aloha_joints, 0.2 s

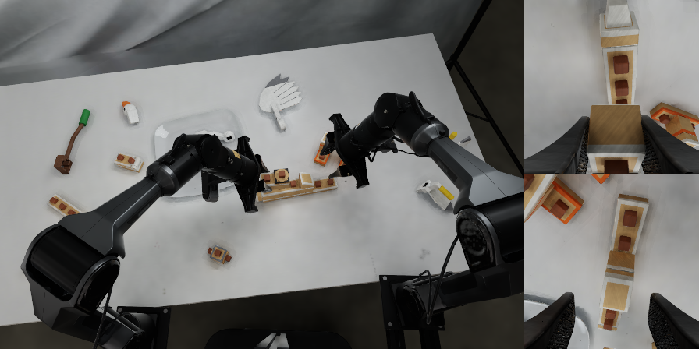R joints 9 95 -62 26 59 75, 298 -165 127, 4 40 -92, -98 -17 -12, 51. L joints -30 104 -71 -30 47 -109, 275 -12 125, 4 -48 -87, 100 0 5, 31. Camera -20 -13 840, 40 1 -92, -11 -99 -6
[-0.532, 1.820, -1.247, -0.525, 0.817, -1.898, 0.31, 0.159, 1.660, -1.077, 0.459, 1.026, 1.308, 0.51]

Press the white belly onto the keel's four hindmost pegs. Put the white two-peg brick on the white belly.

[-0.540, 1.851, -1.272, -0.556, 0.802, -1.969, 0.00, 0.159, 1.660, -1.077, 0.459, 1.026, 1.308, 0.52]
